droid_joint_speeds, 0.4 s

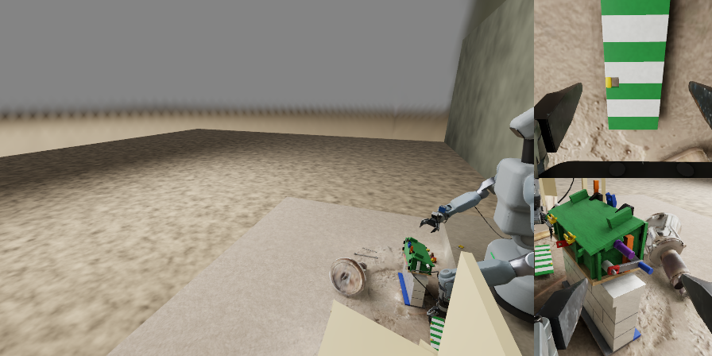R joints -66 35 -3 72 39 40 -47, 383 -227 330, 46 86 -22, 89 -44 13, 79. L joints 62 -52 -12 -64 50 -4 60, 313 437 85, 0 0 -100, -100 4 0, 86. Camera 602 1836 1219, 44 -86 -28, -89 -45 0

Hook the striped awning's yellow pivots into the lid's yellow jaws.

[0.00, 0.00, 0.00, 0.00, 0.00, 0.00, 0.00, 0.21, -0.16, -0.15, 0.10, 0.42, 0.11, -0.11, -0.24, 0.15]
